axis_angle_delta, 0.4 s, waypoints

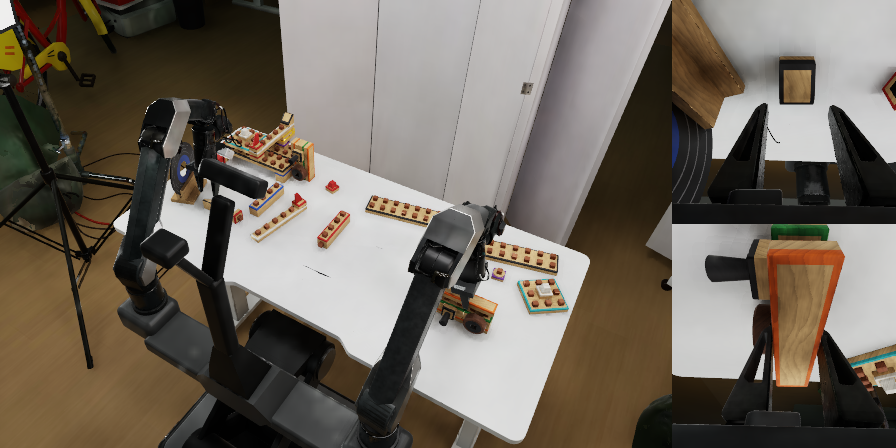R 346 -378 77, 0 -14 -99, 100 3 0, 31. L 334 407 64, -17 -1 -99, 5 -100 1, 49. Camera -457 -517 1042, 61 38 -69, 53 -85 0

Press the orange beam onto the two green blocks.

right position: -0.1 0.1 -0.6; rotation: 0.48 -0.74 -0.47 1.1; gripper: 0.0
left position: 0.0 0.0 0.0; rotation: -0.20 0.87 -0.45 0.1; gripper: 5.0
